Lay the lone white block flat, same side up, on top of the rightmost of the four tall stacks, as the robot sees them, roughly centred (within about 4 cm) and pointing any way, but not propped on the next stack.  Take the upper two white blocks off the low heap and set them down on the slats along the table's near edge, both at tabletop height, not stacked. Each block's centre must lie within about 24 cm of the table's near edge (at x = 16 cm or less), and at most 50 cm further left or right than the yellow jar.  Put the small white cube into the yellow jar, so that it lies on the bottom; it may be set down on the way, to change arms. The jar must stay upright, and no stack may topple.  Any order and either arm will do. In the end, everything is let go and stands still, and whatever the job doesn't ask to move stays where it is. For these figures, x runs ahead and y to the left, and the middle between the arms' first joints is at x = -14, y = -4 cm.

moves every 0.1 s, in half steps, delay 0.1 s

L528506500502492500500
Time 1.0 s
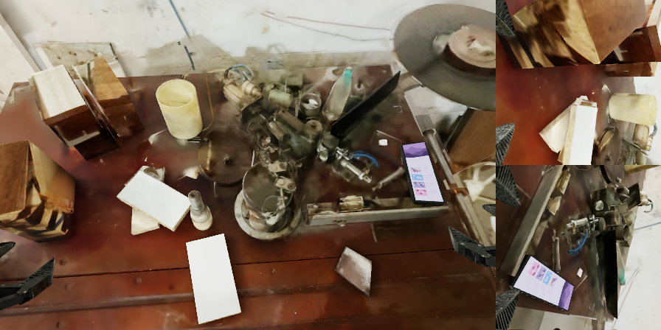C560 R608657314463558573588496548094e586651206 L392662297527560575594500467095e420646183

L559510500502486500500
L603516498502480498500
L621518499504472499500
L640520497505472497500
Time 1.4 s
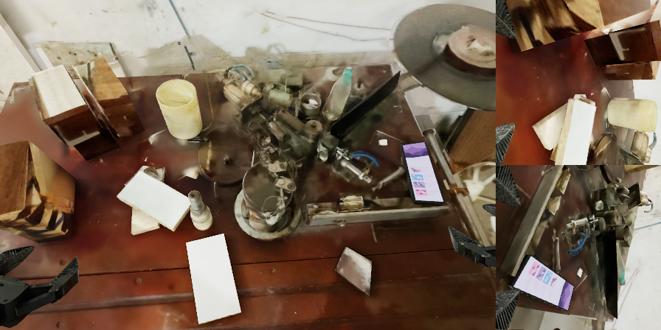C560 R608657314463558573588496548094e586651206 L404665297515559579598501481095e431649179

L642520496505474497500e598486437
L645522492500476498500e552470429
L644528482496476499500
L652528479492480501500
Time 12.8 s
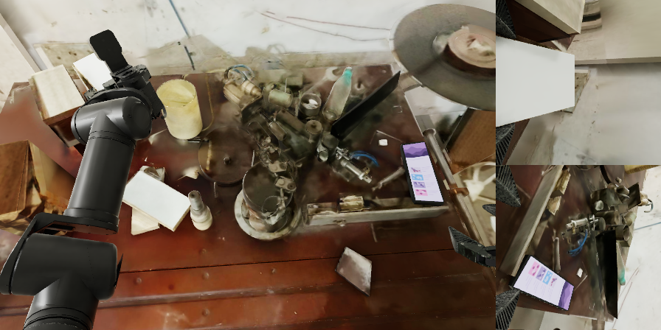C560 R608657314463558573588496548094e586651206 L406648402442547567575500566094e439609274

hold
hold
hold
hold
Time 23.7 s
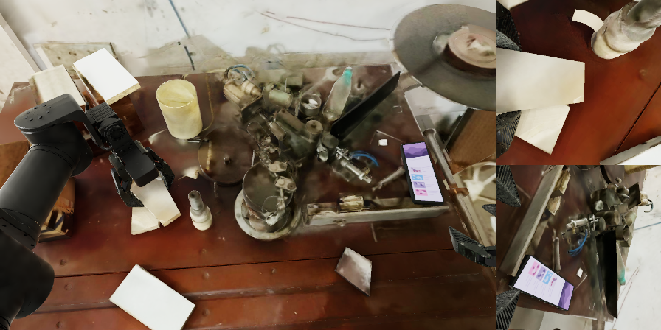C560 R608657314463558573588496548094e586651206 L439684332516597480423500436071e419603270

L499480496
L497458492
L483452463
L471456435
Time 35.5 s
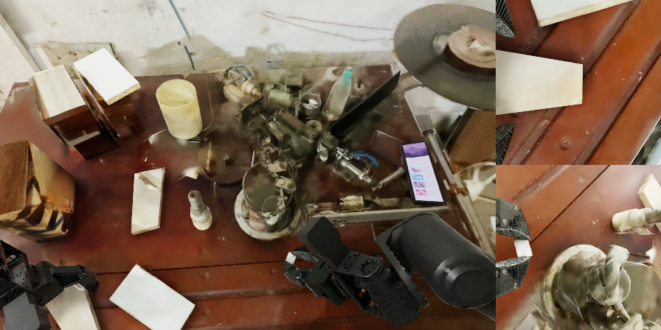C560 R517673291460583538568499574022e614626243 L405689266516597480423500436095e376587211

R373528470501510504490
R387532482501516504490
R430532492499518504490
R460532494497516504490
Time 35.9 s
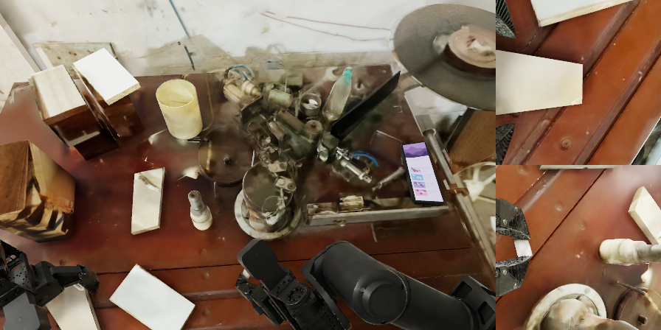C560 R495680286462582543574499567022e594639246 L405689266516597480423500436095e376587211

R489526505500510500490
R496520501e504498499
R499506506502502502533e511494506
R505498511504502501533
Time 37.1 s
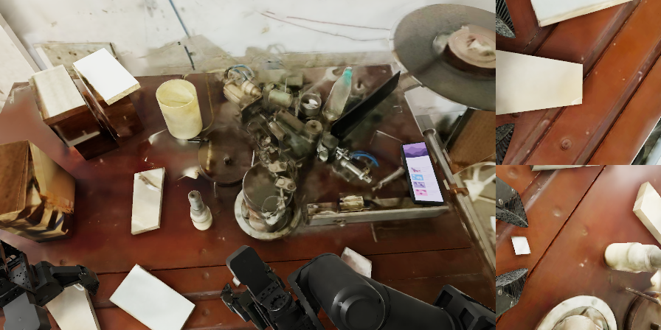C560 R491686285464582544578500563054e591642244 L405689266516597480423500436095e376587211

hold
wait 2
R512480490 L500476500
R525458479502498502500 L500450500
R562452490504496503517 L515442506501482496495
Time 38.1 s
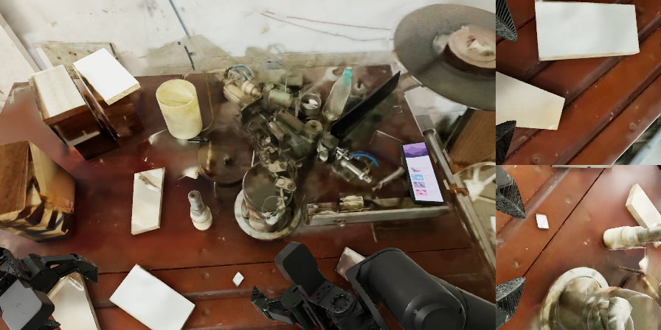C560 R510673285457579544574503567079e613628238 L416677269529595488446505416089e375582204

R636478527506496497511 L613496512501438482490
R605490517505498497505 L609498511498438484486
R578498509503500494500 L608498509498438484490
R539506493 L608496511500440484486
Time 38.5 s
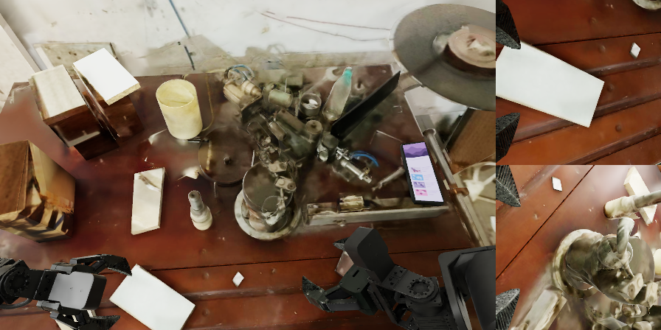C560 R532668291454575547572501569095e634601228 L438676274542590506493510401075e375580201

R519506497 L606496511500440484490
R503504496 L607496515500440484486
L609494515500440484490
L617494518500442484492
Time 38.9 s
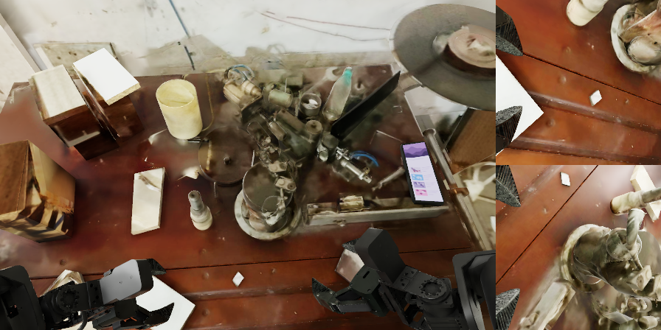C560 R536669291456577547572500569095e636594227 L459676278545585528541508409060e376585209

L624496521500438484500
L625500519500444486500e547614599
L625506515498446486500e564634592
L604506505496462487500e562612565
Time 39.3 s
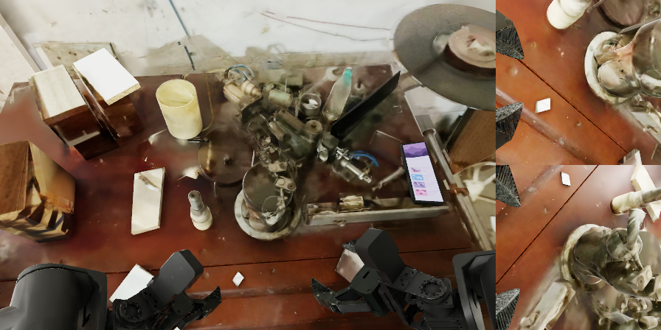C560 R536669291456577547572500569095e636594227 L480674284538580547573506432055e381598226

L574508494495480491500
L532502502499492496500
L510502497
hold
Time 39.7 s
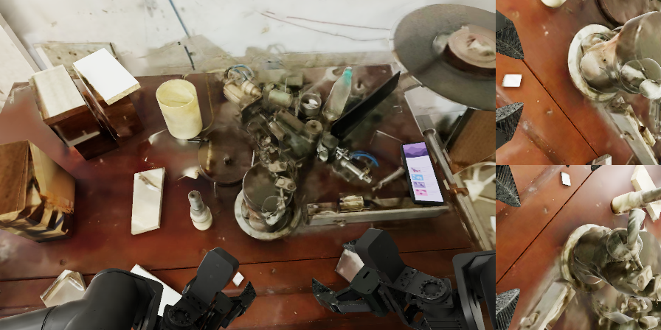C560 R536669291456577547572500569095e636594227 L492675284535579551582500442055e389613234

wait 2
L498522498
L497542495
L495552493
L497550494
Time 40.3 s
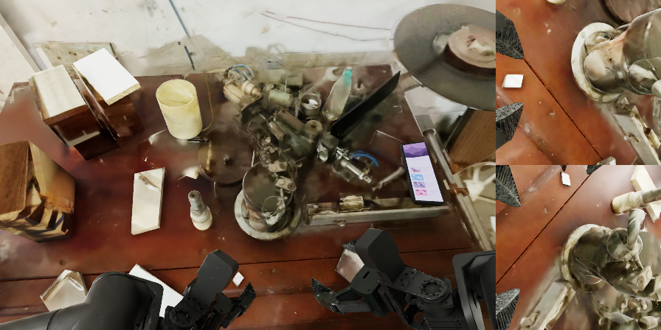C560 R536669291456577547572500569095e636594227 L492680284536578551582500442055e389614233

L499536496
L501526496
L500514498500500500460
L500506498500500500460
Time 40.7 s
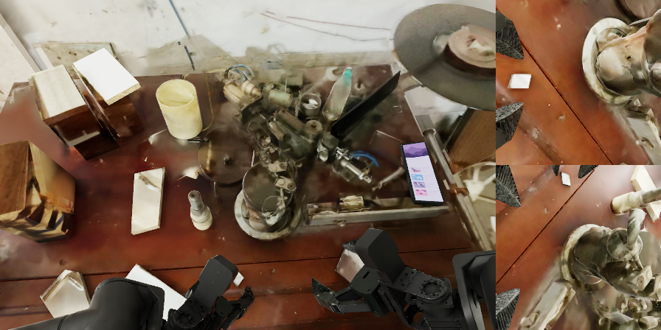C560 R536669291456577547572500569095e636594227 L492686284535579550582500442051e390616231

L502502498500500500460
L500502498500500500471
L498504498498500500483
L499504496498500502484
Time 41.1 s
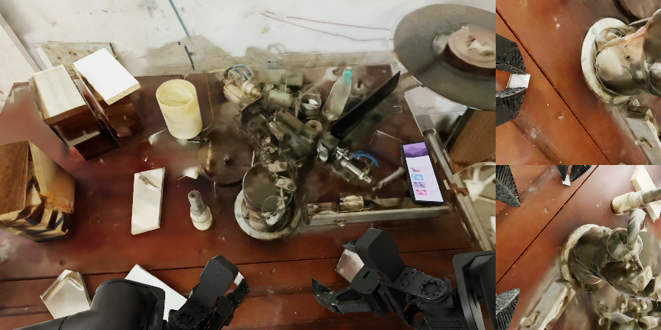C560 R536669291456577547572500569095e636594227 L492686284536578551582500443017e390616231

L498504498500500502484
L498504498500502500484
L498504498
L496504497
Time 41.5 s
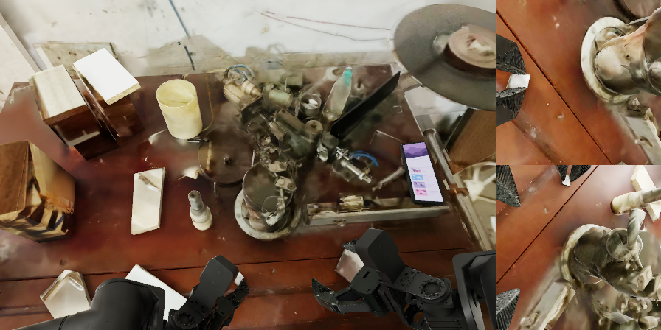C560 R536669291456577547572500569095e636594227 L492686284536578551581500442017e390616231

L496504497
L496504497
L496504497
L496504497
L496504497
L496504497
L496504497
L496504497
L496504497
L496504497
L496504497
L496472501500496502490
L495440507500494502490
L494398544504490499490
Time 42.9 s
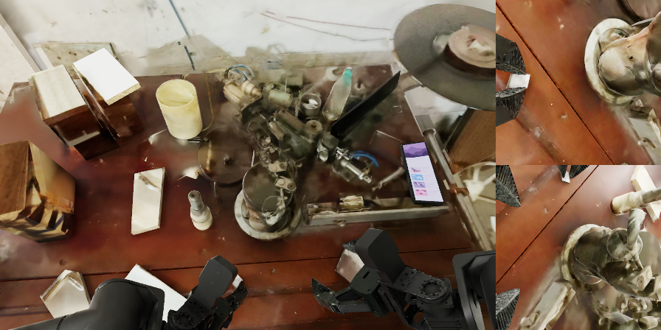C560 R536669291456577547572500569095e636594227 L491684283534580549582500443017e390615232

L486376573508486497490
L480372598510484497490
L477380604510484499490e508468542
L471392617510484499490e513474540
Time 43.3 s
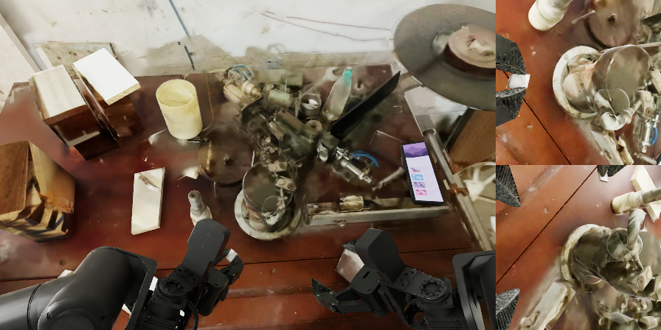C560 R536669291456577547572500569095e636594227 L488663295530579553587500451017e390608239

L469400619508482497490
L460414630508480497490
L458426629508482497490
L453444633508480499490
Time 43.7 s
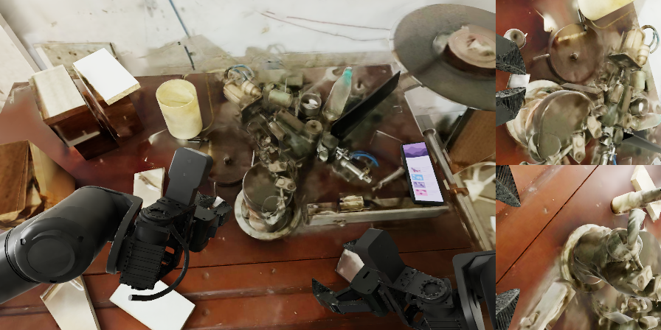C560 R536669291456577547572500569095e636594227 L481647318524577559592500462017e392603247

L451456633508480499490
L449472634506482497490
L447480634505482497490
L445488634504484499490e544500545
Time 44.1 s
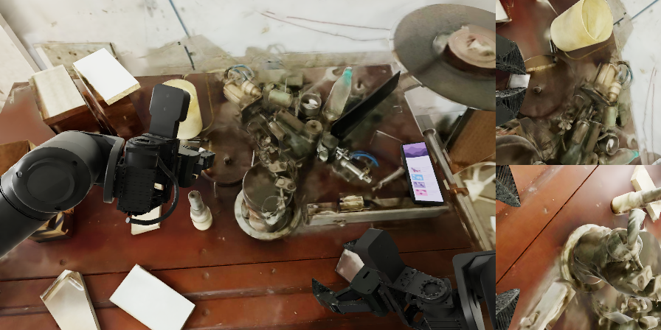C560 R536669291456577547572500569095e636594227 L471641344517575564597501474017e397600254

L447492632504486499490e550500547
L448496628503486496490
L447496630504486499490
L449494622504488499490
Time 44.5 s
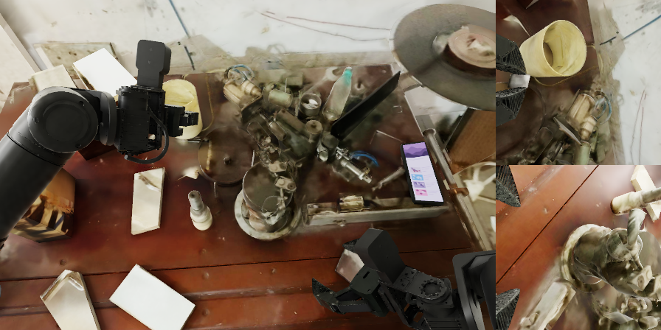C560 R536669291456577547572500569095e636594227 L460642370511573567599500483017e407598263

L454496611502490498490
L462492584502492500490
L478488559502494500490
L490488531
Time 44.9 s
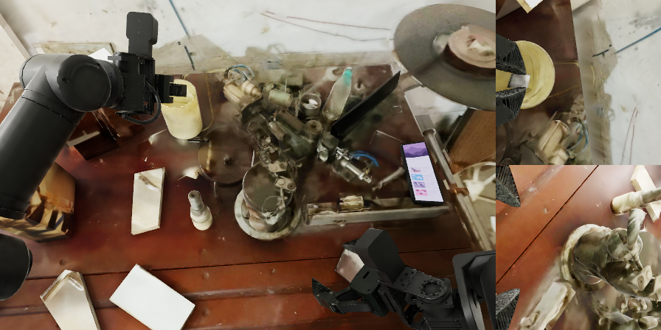C560 R536669291456577547572500569095e636594227 L452643390508573568599500488017e417592271

L496490512
L501492504
L501492504
L501492504
L501492504
L501492504
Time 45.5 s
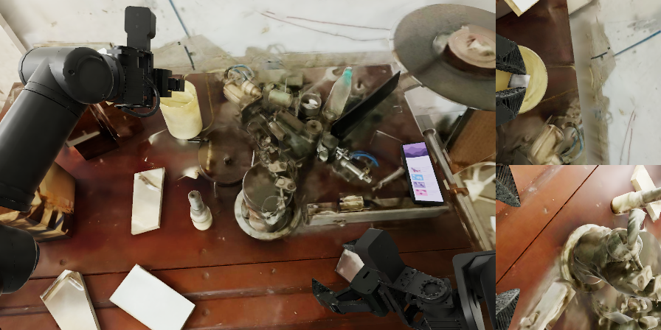C560 R536669291456577547572500569095e636594227 L451642392507573568599500490017e420590273

L502494502
hold
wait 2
L501522510
L499544522
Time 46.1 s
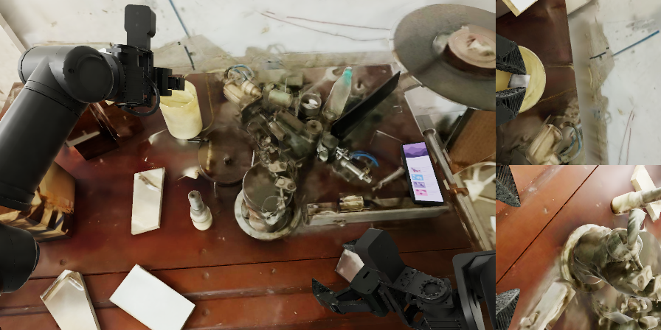C560 R536669291456577547572500569095e636594227 L451641393507572569599500489017e421590273

L499564524
L499566524
L500548516
L499532504
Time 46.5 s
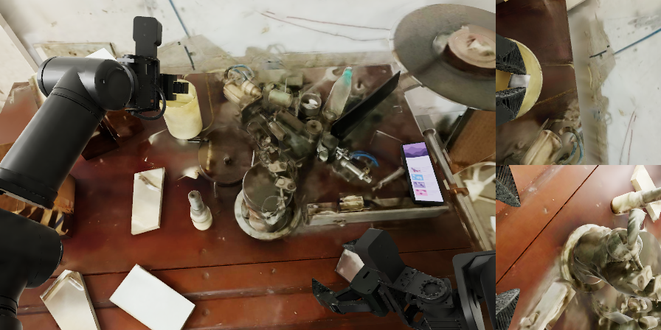C560 R536669291456577547572500569095e636594227 L451651398508572569599500489017e426591275

L498516500500500502514
L498510498500500500511
L500506498500500500509
L498504500
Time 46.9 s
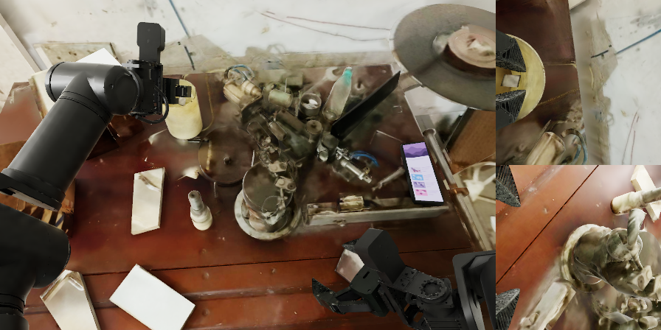C560 R536669291456577547572500569095e636594227 L451654399507572569599500489025e428592276

hold
hold
hold
L498476488
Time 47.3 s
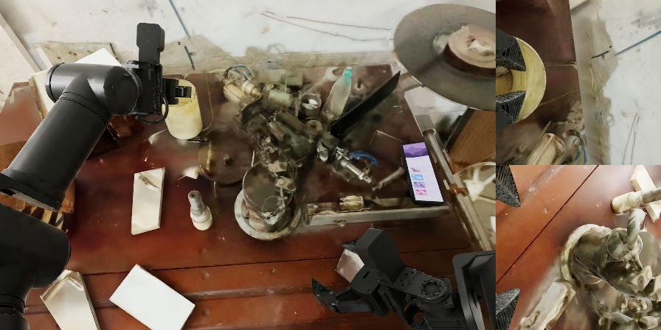C560 R536669291456577547572500569095e636594227 L451654399507572569599500490026e427592276

L497450475
L495414465500500500540
L496394457502500500540
L497406467504500499540
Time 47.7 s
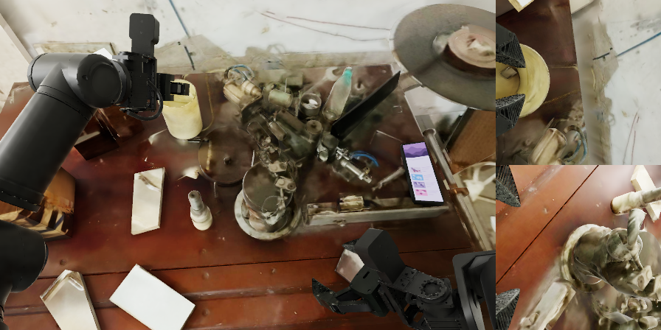C560 R536669291456577547572500569095e636594227 L450644392506573568599501490043e421591273

L497434475502502498540
L498470488500502500531
L498486500502500500521e502506500
L500498500500500500510e506510501
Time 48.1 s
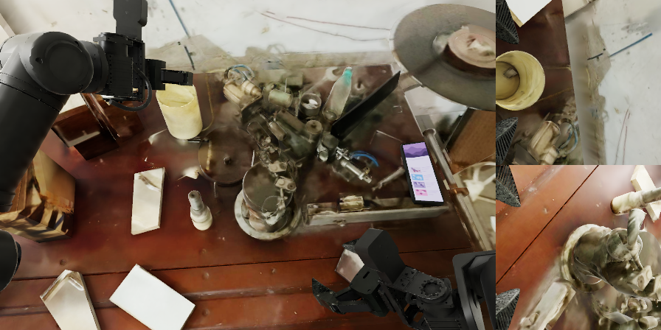C560 R536669291456577547572500569095e636594227 L450632388507572569599501489089e416588271

L504502499
hold
hold
hold
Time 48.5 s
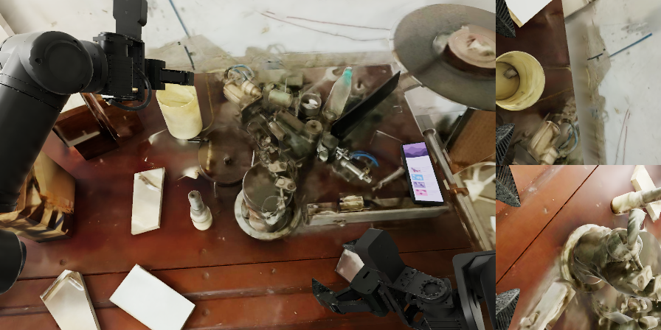C560 R536669291456577547572500569095e636594227 L450632388507572569599500489096e416589271

hold
hold
hold
hold
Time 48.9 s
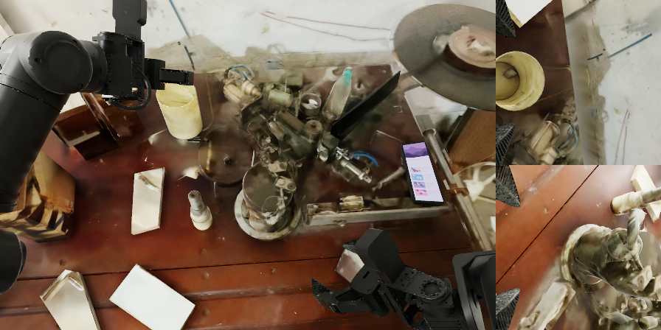C560 R536669291456577547572500569095e636594227 L450632388507572569599500489096e416589271

hold
hold
hold
hold
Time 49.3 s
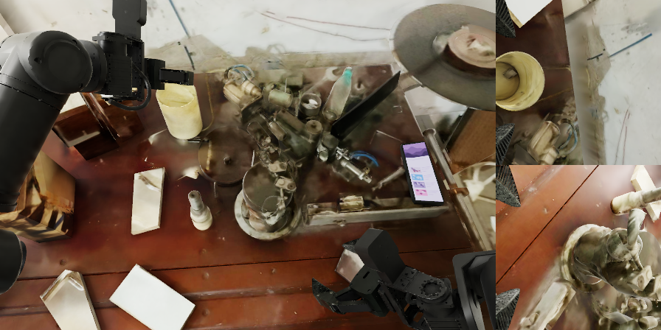C560 R536669291456577547572500569095e636594227 L450632388507572569599500489096e416589271

hold
hold
hold
hold
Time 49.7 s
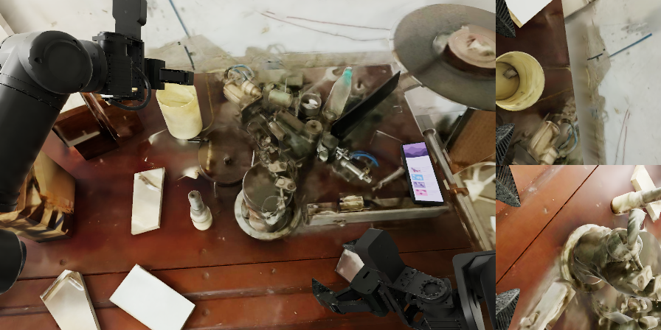C560 R536669291456577547572500569095e636594227 L450632388507572569599500489096e416589271

done
